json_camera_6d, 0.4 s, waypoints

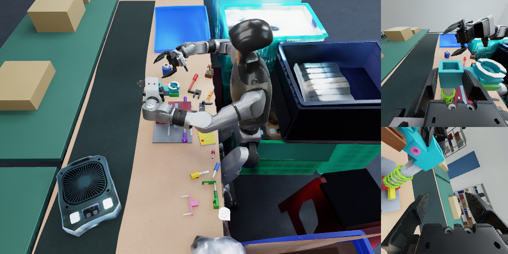R -133 -249 1100, -75 61 -27, -41 -74 -53, 69. L -139 -162 1029, 0 -61 79, 100 1 1, 42. Camera 948, 0 -61 -79
{"right": {"position": [-0.133, -0.249, 1.100], "rotation": [0.520, 0.284, -0.806, -0.414, -0.741, -0.528], "gripper": 0.069}, "left": {"position": [-0.139, -0.162, 1.029], "rotation": [0.014, -0.794, -0.608, 1.000, 0.011, 0.008], "gripper": 0.042}}

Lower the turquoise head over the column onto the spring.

{"right": {"position": [-0.133, -0.249, 1.101], "rotation": [0.519, 0.284, -0.806, -0.414, -0.741, -0.528], "gripper": 0.069}, "left": {"position": [-0.139, -0.150, 1.046], "rotation": [0.012, -0.794, -0.607, 1.000, 0.009, 0.008], "gripper": 0.000}}
